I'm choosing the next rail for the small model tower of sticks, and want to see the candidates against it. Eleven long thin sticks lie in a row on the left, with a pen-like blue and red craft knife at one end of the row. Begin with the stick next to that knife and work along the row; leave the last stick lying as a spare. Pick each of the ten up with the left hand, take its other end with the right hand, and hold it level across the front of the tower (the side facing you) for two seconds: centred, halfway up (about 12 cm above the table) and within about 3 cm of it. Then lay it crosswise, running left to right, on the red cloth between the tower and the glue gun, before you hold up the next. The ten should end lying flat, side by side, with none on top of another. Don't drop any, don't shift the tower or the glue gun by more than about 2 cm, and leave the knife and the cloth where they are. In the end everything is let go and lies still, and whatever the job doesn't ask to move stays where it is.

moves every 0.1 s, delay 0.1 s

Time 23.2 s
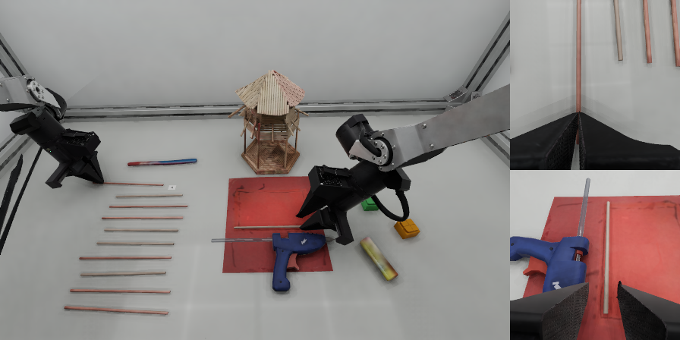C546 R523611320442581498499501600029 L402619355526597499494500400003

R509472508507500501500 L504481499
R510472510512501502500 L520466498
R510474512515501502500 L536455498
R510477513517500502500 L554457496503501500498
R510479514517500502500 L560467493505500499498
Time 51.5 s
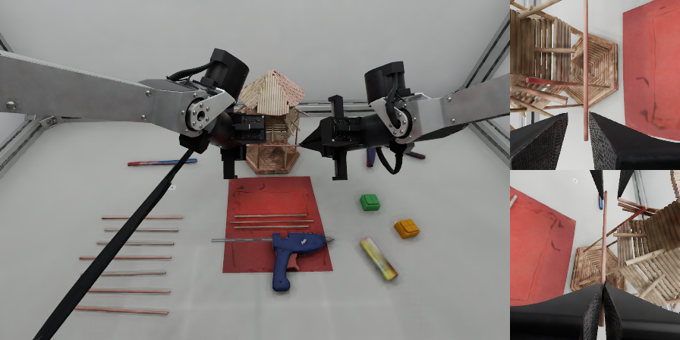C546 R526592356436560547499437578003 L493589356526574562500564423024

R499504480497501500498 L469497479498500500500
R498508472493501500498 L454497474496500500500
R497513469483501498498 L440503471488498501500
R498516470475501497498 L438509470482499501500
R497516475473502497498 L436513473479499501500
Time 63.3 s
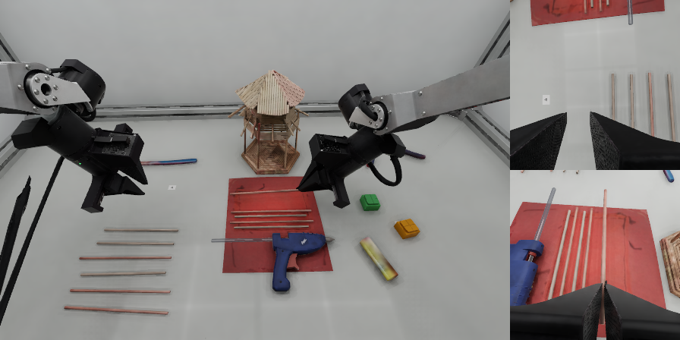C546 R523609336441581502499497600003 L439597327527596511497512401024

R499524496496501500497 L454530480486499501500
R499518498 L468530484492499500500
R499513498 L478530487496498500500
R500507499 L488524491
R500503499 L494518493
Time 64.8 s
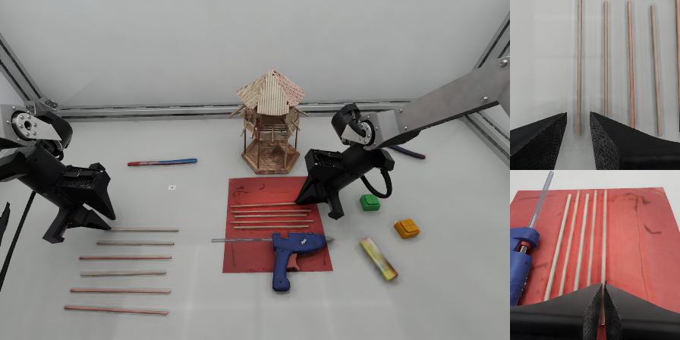C546 R523616335441581499499501600003 L424613321526596500498501400024

hold
R500500500500500499514 L500505500
R500500500500500499511 L500510500
R501497500500500500508 L500514500
R503493501 L501514499
R504491501 L501510500
R504490502 L500506500
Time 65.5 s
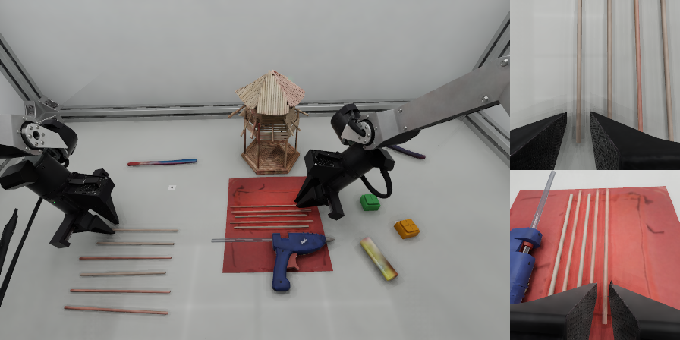C546 R523616334442581498499502600014 L424618321526596500498500400024

R503493502 L500503500
R502495503
R501497502
R501498502
R501498502
R501498502
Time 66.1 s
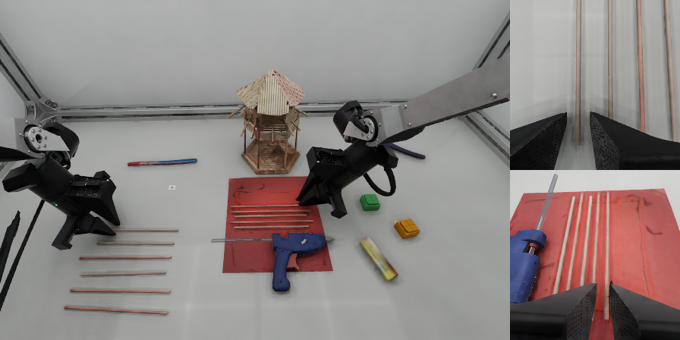C546 R524614334442581498499502600014 L424619321526596500498501400024

R500498502
hold
hold
hold
hold
R501497499500500500516 L500500500499500501476
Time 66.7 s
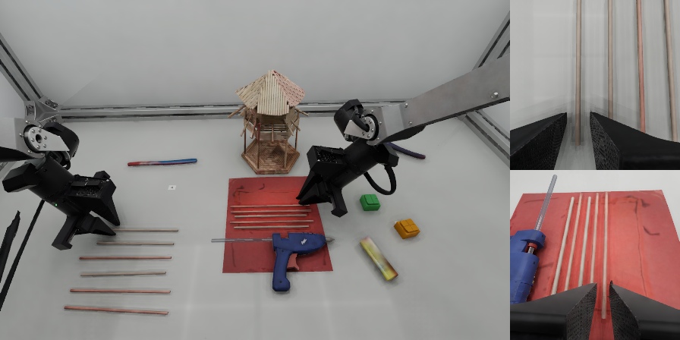C546 R524614334442581499499501600014 L424619321526596500498501400025

R502494499500500500516 L500500500499500501476
R504487499500500500509 L500500500500500500489
R505482500
R506476502506500501500 L502491500
R507473504512500502500 L503482501
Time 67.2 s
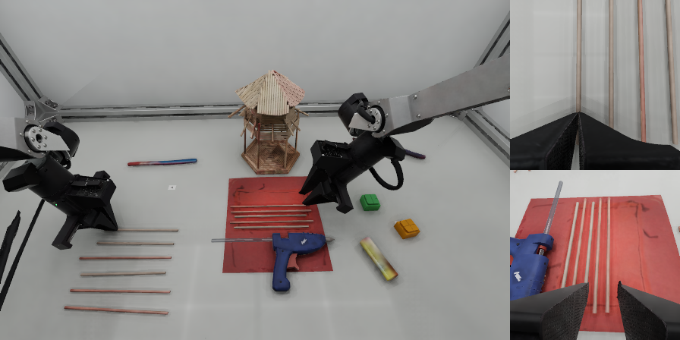C546 R526608334442581500499499600029 L424619320526597499498500400003

R508474503516500502500 L516466508
R508477504517500502500 L527452517
R507478504517500502500 L542452525507501500498
R507479505517500502500 L550459528510500500498
R506479507518500501500 L556468529517501500498
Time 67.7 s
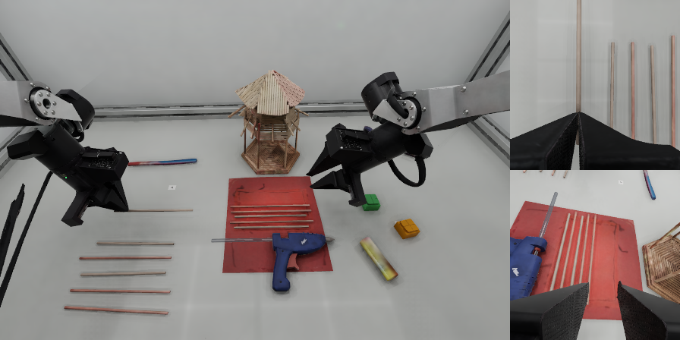C546 R528597337438576521498472596029 L439602326525597503500503400003

R506480509518500501500 L557473530523501500498
R505481511517500501500 L559477530526501500498
R504483512517500502500 L559483526525501499498
R501487515516499501500 L560487526525501499498
R498490516515499501500 L560489526524500500498
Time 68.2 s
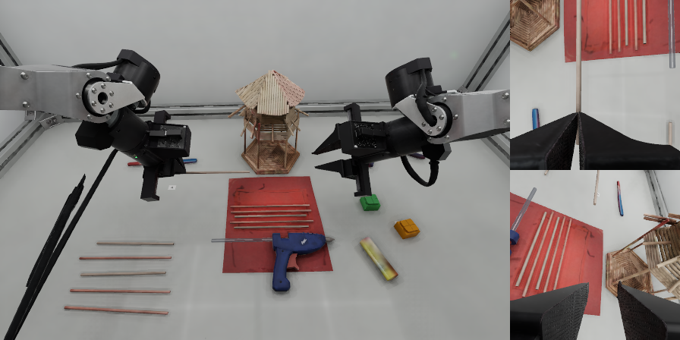C546 R530588343436565541498445583029 L468592341525587542501543410003

R492497518510500501500 L558492526521501500498
R488504519506500501500 L555494525517501500498
R486511517 L545494522511500499498
R485513515 L537491520506500498498
R487513511 L525491515503500498498
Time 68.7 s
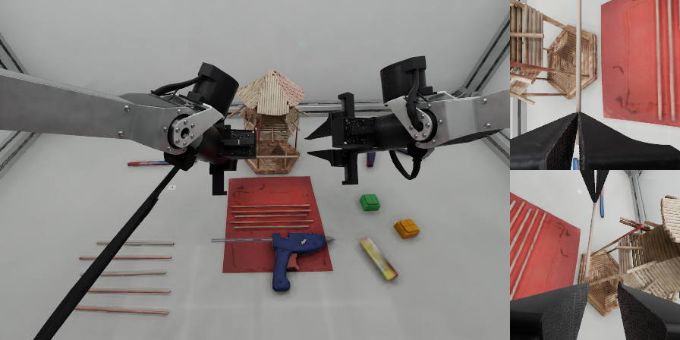C546 R526588352435559549499435576029 L492593351525576561500563422003

R489511508 L516491512
R492508505 L508493506
R494506504 L504493503
R497504502 L501494501
R499503501 L501495501
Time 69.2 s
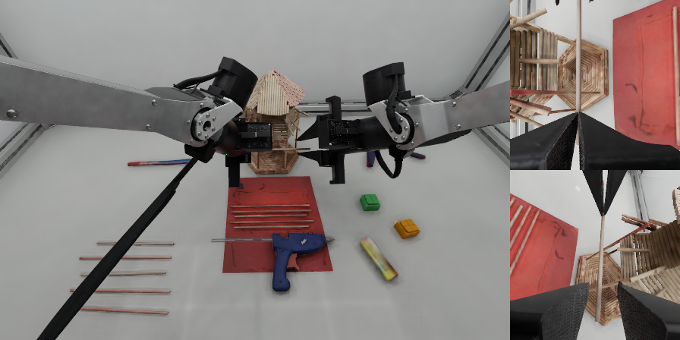C546 R523591354435559548498436577029 L496592354525575562500564423003

R499501501 L501495500
L501495500
L501496500
L500497501
L500498501
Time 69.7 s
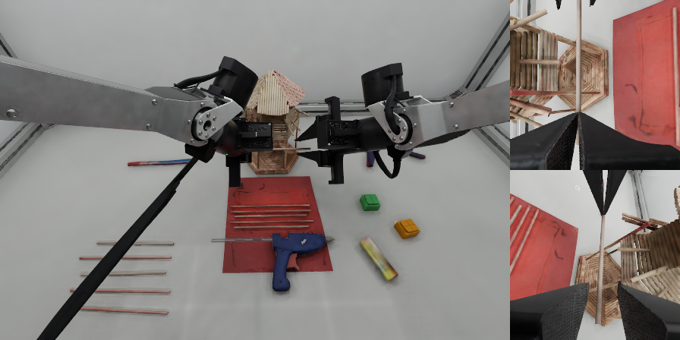C546 R523591354435559548499436577029 L497591354525575562501564423003

hold
hold
hold
R501502500500500500471
R501503499500500500471
R501502503500500499484 L500500504
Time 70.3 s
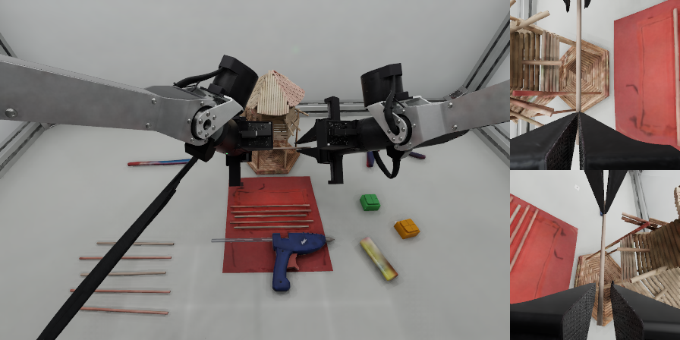C546 R523591354435559548499436577003 L497591354525574562501564423003

R501501508 L500500508
R501502512 L500499512
R501502512 L501499513
R502503507 L502499508
R502503502 L502499503
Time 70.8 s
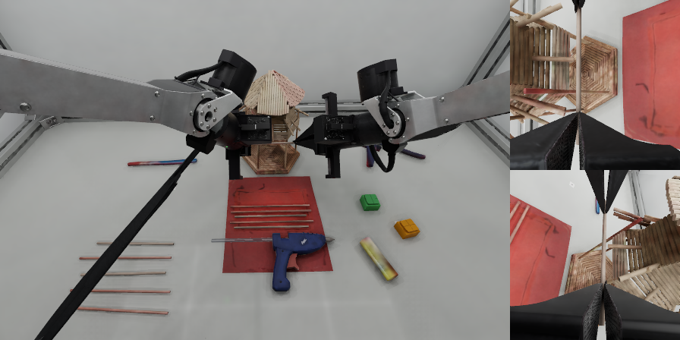C546 R522591359435559549499435576003 L496590359525574562501564423003

R501502499
R501502499
R501502499
R501502499
R500502499
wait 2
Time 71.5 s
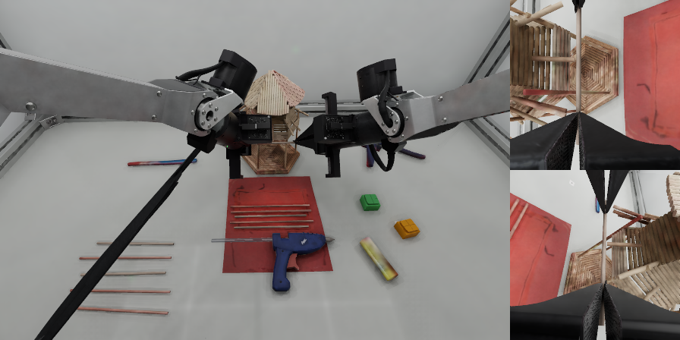C546 R522591359436559549499436576003 L496591359525575562501564423003

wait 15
R500500496 L500500496500500500522
R500500492 L500500492500500500522
R500500489 L493497488500500501515
R500498490 L487498484
R499502484496501500498 L469499475498500501500
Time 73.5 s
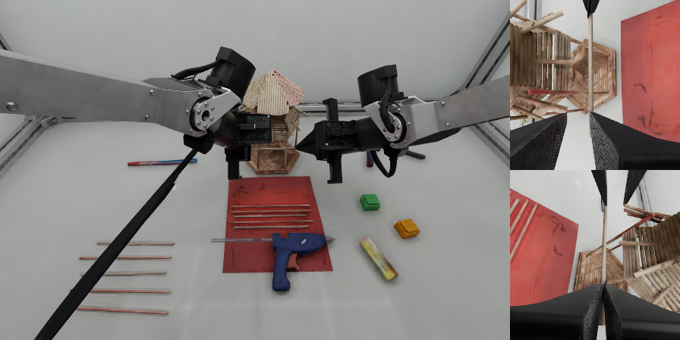C546 R523593355436560547498437578003 L495588355526574562500564423024

R498507477491501500498 L455499468496499501500
R497512475483501499498 L441505463488498501500
R496515476477502498498 L439511459482500501500
R495516482475502498498 L437515460479499502500
R495517486475501498498 L438516461477499501500
